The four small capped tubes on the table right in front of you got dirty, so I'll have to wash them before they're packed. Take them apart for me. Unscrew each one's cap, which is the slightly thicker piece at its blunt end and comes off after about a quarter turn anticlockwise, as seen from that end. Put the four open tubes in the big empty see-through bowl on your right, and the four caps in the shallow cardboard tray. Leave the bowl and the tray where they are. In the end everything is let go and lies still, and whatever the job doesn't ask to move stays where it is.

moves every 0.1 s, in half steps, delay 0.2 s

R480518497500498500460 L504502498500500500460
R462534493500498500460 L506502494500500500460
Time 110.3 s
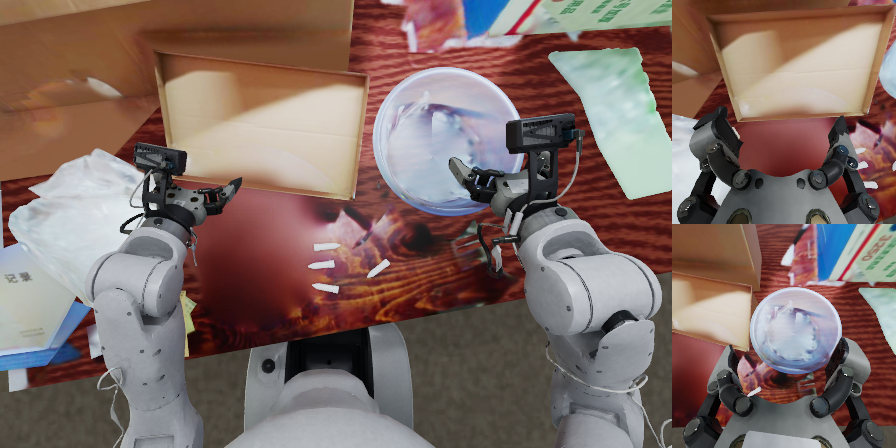C584 R561626292488557581599501514121e605638190 L442655292513560579599500484121e429650169

R425568477497484493460e507498481 L513504487502502501460
R399588469496470488460e511496478 L519506481504502500460
R400594453493452477460 L522508479504502500460
R408586446493438470473 L522510479504504500474
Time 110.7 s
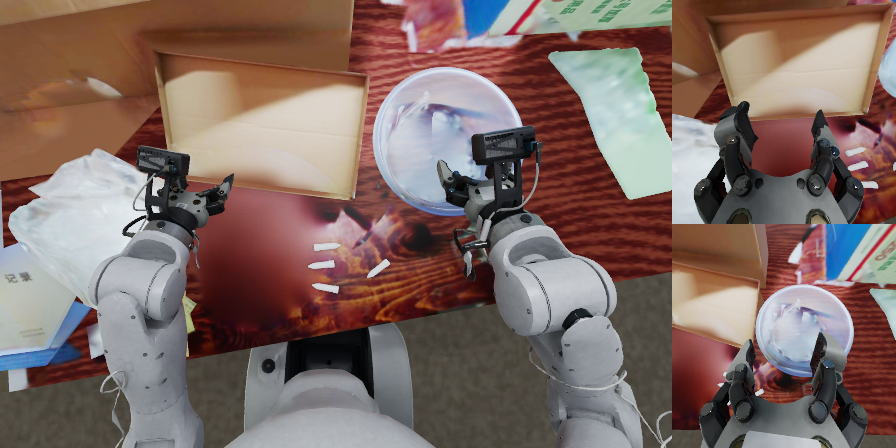C584 R551634290484557580598499521073e605639188 L443655291513558580599500483071e429650167

R423576441491434464488 L520508482507504500490
R434568439491434462500 L519508481509506501500
R444560435493432458500 L519508481511506502500
R452556433492430455500 L519508481510506504500
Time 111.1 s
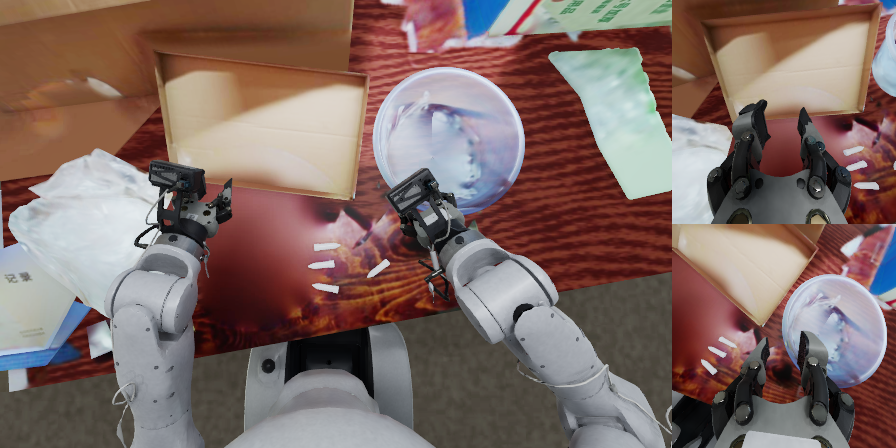C584 R532651278465567566577481561039e608636187 L447656287515554583598502481038e430649161

R462554432490430454500 L519510481508508502500
R468550434489432456500e498474564 L519508481511508502500
R476550436488432455500e490472574 L516508482511508502500
R488552439488430451500 L519510481508508502500
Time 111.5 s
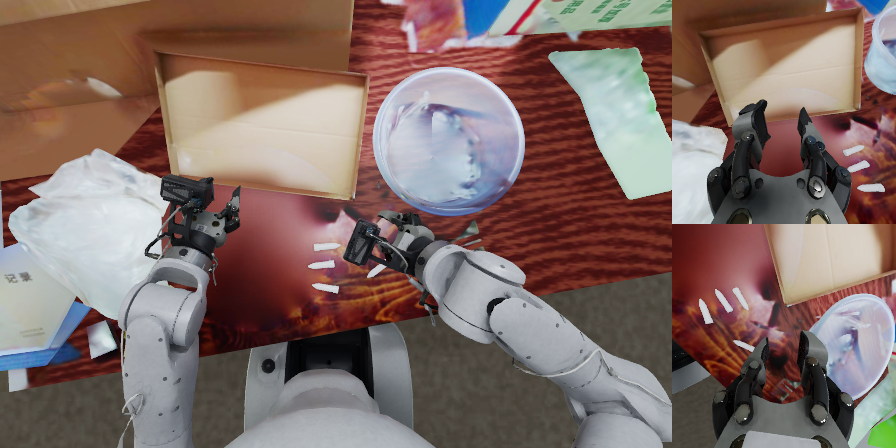C584 R523663263461583540529469591039e609632195 L451657284518547586597505477038e429647154

R494558445485430451500 L518508483510508504500
R496562446481432454500e473438605 L519508484511508502500
R510578452485438456500e475436595 L518512483509508501500
R527590460487442457500 L518512483509508501500
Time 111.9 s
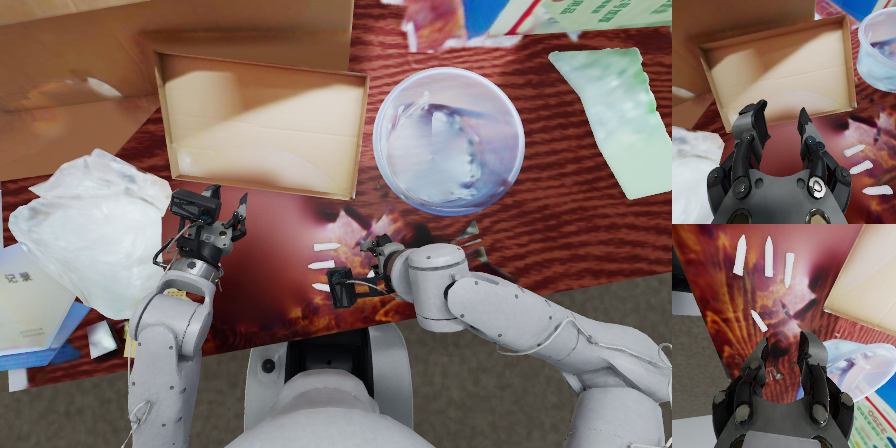C584 R521675249478597513471481594039e605628209 L454657282522540589596508472038e428645148

R529596464489464472500 L517510484506508501500
R527592472496484488500 L514510488506506501500
R523570477496494495500e507496497 L510506492504504500500
R519546481e507480511 L507508493
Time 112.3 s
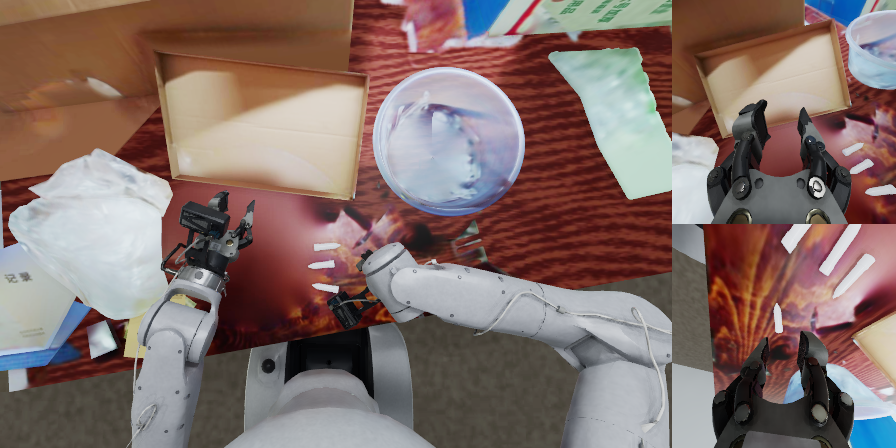C584 R525692242499600502440498580039e601621220 L458658279527534590594511468038e426643144

R513516506 L502502497
R507506504
hold
hold
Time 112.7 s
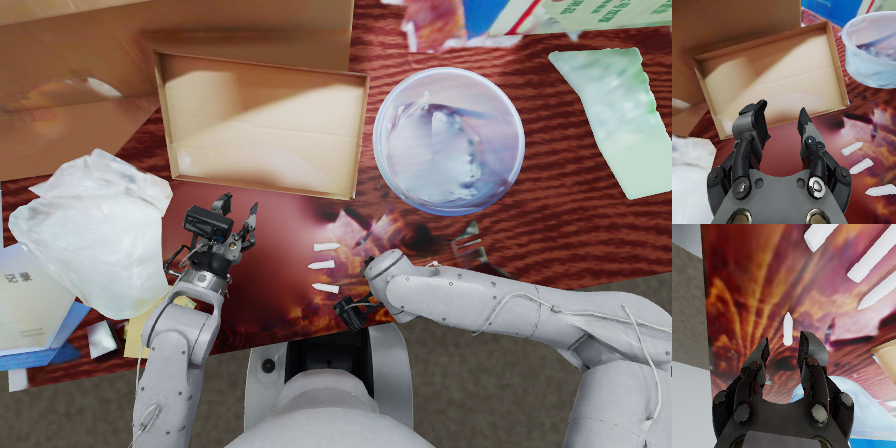C584 R528700239500600500438500579039e602621220 L459659278528533590594511467038e426642143

hold
R500522507
R498544511
R498552503498502499500
R498546499e485494517
R499532497e490482524
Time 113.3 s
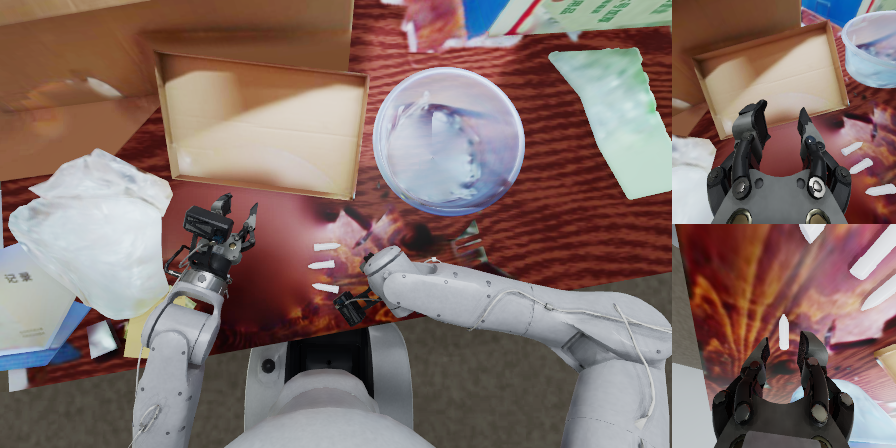C584 R528705241500600501439499579039e601622220 L459659278528533590594511467038e426642143

R504516505
R501506503
hold
hold
